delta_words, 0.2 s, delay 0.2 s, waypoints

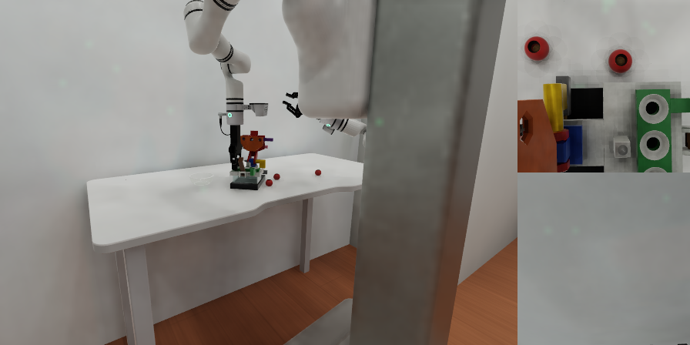R 103 -24 991, -91 -38 14, -40 91 -14, 22. L -77 197 903, 0 100 0, -20 0 -98, 28. Camera 273, 0 24 97, 100 0 0

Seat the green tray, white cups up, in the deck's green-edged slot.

R right 0 tipaway 0 open 1 L right 1 down 2 near 1 tipaway 0 close 13
